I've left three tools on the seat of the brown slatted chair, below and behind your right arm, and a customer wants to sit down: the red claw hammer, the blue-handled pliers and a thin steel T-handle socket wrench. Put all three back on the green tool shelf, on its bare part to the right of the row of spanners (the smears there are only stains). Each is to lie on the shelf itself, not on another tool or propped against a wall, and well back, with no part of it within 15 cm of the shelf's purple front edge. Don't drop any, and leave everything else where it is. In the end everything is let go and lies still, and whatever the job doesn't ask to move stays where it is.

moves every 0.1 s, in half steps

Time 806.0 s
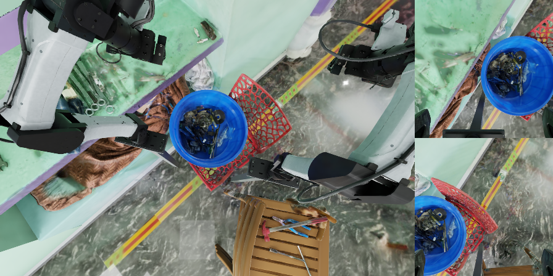C575 R601611329511588547597502474098 L461612345509588546597503476098

R531512490500512500500
R561522479500524500500
R599540455498540500500
R618550439498546500500
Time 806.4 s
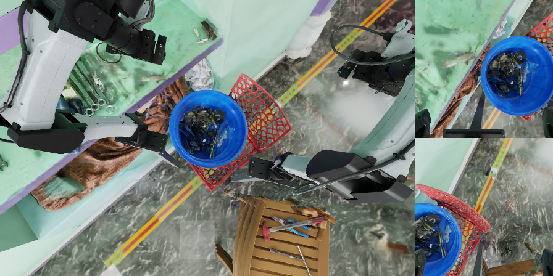C575 R613615325518588544591502458098 L461612345509588546597503476098

R621556419498550500500
R613558408498548500500
R602558398498546502500
R594560391498544502500
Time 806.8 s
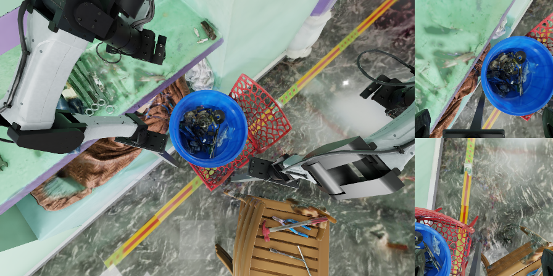C575 R632625312529589535575501434098 L461612345509588546597503476098

R583564384500542502500
R575570382500540502500
R561574377498540504500
R553576373498538504500
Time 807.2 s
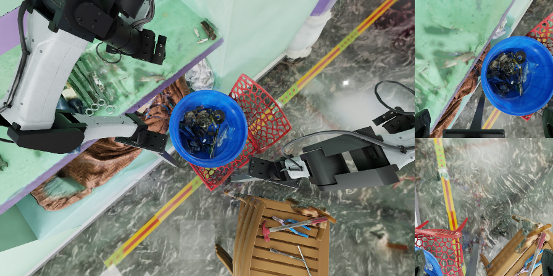C575 R648637288539589523551500414098 L461612345509588546597503476098

R543582368500538506500
R534588366500536508500
R520590367502536508500
R512590366502534508500
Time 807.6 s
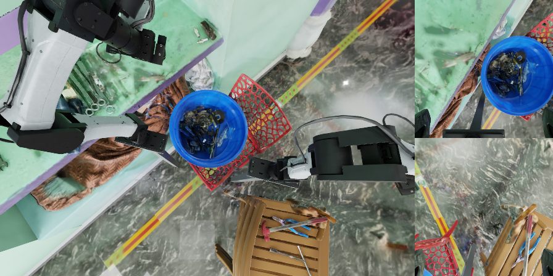C575 R654649266541590512530499405098 L461612345509588546597503476098

R498592366502534508500
R489594367502534508500
R477596371504534508500
R469598372504532508500
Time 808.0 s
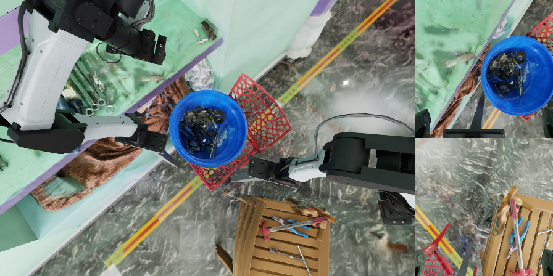C575 R654666238540592500503499400098 L461612345509588546597503476098

R457600375504532506500
R451600379506532506500
R442600391506532506500
R440598398506530504500
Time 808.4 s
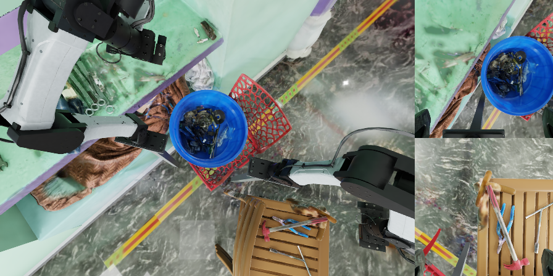C575 R647682216538592492481499402098 L461612345509588546597503476098

R439588416506526504500
R440580429506522504500
R451566447506518502500
R456558457506514500500
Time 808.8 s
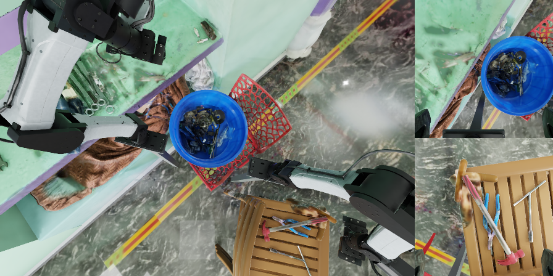C575 R638694202534593487466499406098 L461612345509588546597503476098

R473536480506508500500
R486520497
R498510508
R500508508
R498508508
R498508508
R498508508
R498508508
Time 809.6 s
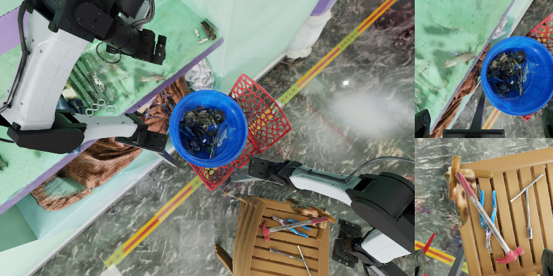C575 R635697200533593487463500407098 L461612345509588546597503476098

R500508508
R498508506
R498506504
R498504502
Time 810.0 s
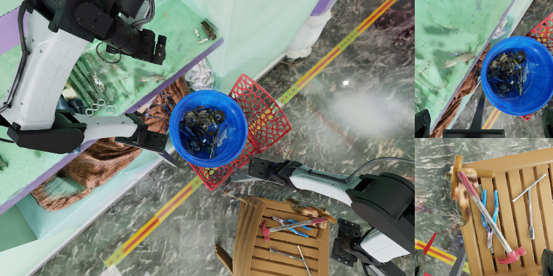C575 R635697201534593488464501407098 L461612345509588546597503476098

hold
hold
hold
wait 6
R493520478
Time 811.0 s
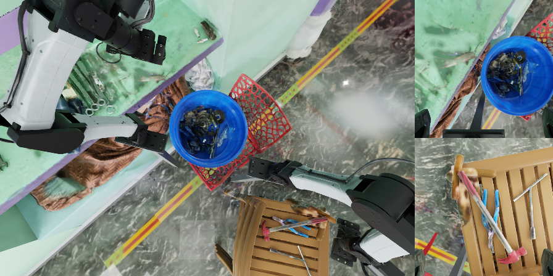C575 R635698201534593488464501407098 L461612345509588546597503476098

R489542455
R480568425500498500500
R486576399496494498500
R491578383494492496500
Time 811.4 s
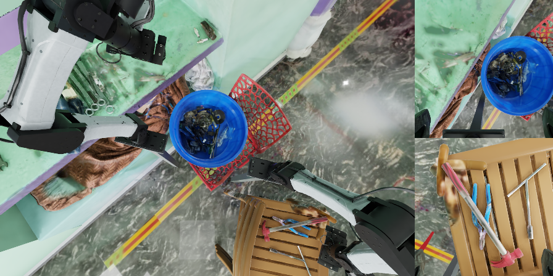C575 R630712190532594490462504408098 L461612345509588546597503476098

R490582385494490496500
R492588387492488496500
R492592389492488496500
R494596395494488496460
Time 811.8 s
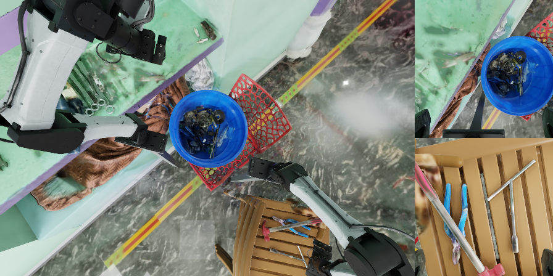C575 R626731173533594491464504407088 L461612345509588546597503476098

R496598400494488496460
R499596416494490498460
R502594428494490498475
R505584446496492498486
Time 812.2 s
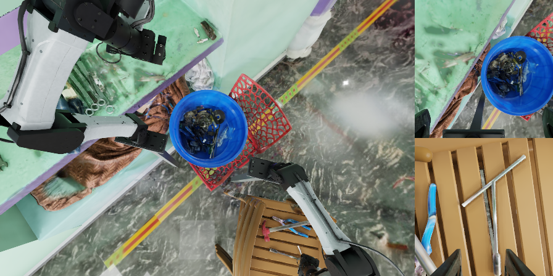C575 R624750161534594491467503406036 L461612345509588546597503476098

R508576456496494498500
R510558469
R511546475
R511522481
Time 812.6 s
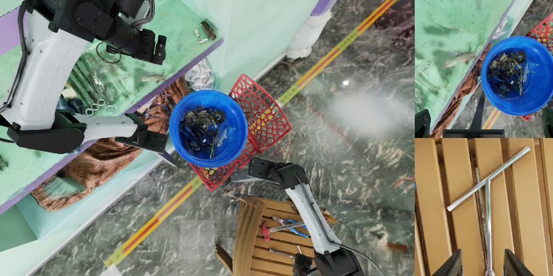C575 R624761158534594491469502405035 L461612345509588546597503476098

R511504483
R509494484
R509492482
R507496490
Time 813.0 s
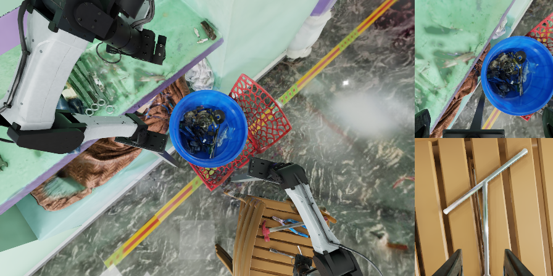C575 R624761157534593490469502405035 L461612345509588546597503476098

R506498494
R504498494
R504498494
R504498494
R504498494
R504498494
R504498496
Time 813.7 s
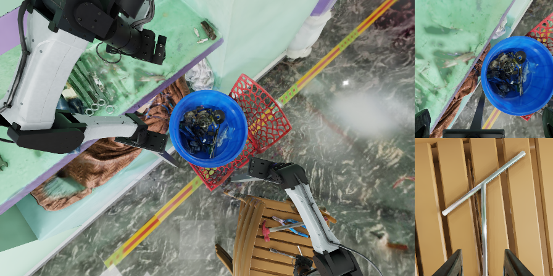C575 R625761156535593490469501405035 L461612345509588546597503476098

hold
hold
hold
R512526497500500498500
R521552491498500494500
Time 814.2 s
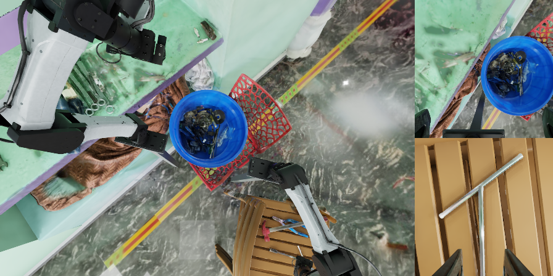C575 R625762155535593490469501405035 L461612345509588546597503476098

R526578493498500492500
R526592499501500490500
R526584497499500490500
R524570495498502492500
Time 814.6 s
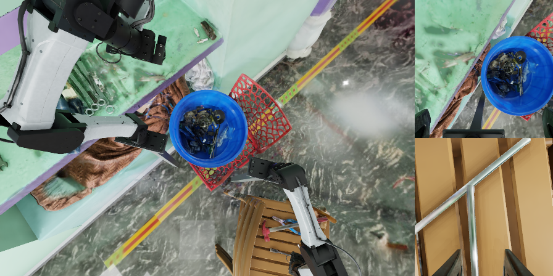C575 R627779154539591489470501405035 L461612345509588546597503476098

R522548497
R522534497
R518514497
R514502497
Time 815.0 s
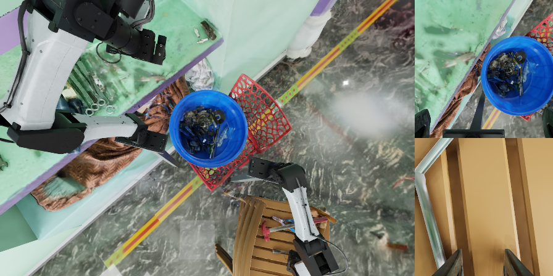C575 R629785153540591488470501405035 L461612345509588546597503476098

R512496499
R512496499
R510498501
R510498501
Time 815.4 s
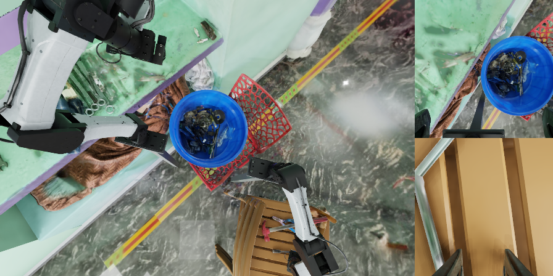C575 R629785153541591488470500405035 L461612345509588546597503476098

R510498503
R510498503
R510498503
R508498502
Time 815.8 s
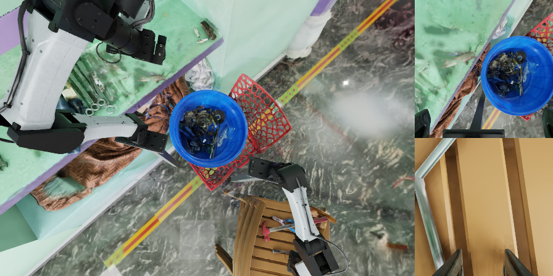C575 R629785153541590488469501405035 L461612345509588546597503476098

R508498502
R506498502
R506500502
R508500502
R506500502
R506498502
R506500502
R506500502
R506498502
R506498502
R506498502
R506500502
R506498502
R506498502
R506498502
R515480487
R526460469
R536432460498492498500
R540416458494484498500
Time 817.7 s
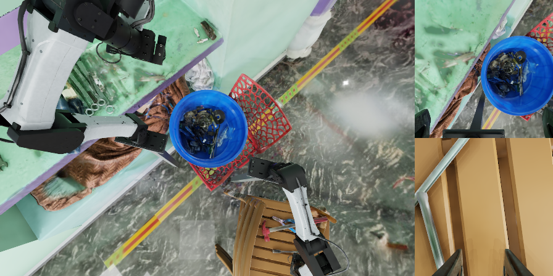C575 R631781152540591492470505405035 L461612345509588546597503476098

R534422498494474498500
R537418512488468495500
R533448524486464493500
R526486536490464495500
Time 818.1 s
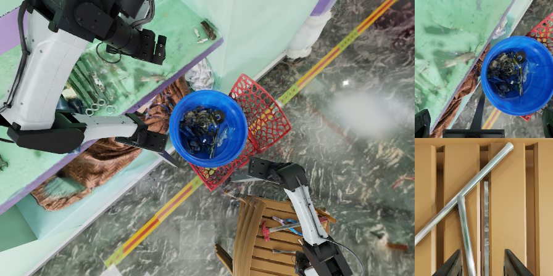C575 R635776157541591497483504402035 L461612345509588546597503476098

R514526533494470498500
R509546525496478498500
R507552516496486498500
R503548516498492500500
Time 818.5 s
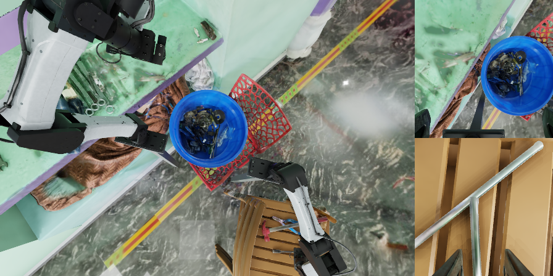C575 R636783161543590499492503400035 L461612345509588546597503476098

R505524510498494500500
R508504498496494500500
R510494493496496500500
R508496494
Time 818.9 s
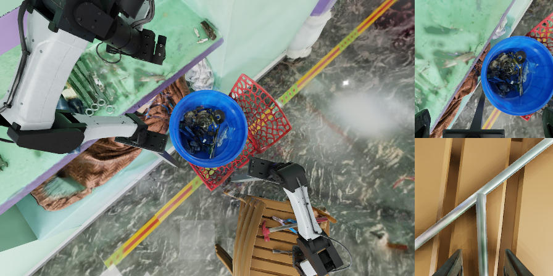C575 R636785161543590499493502400035 L461612345509588546597503476098

R506498498
hold
hold
R502502504
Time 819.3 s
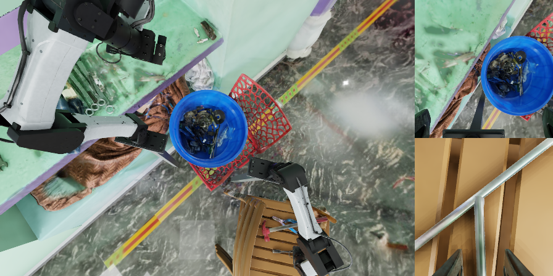C575 R637784161543590499493502400035 L461612345509588546597503476098

R502502504
R502502504
hold
hold
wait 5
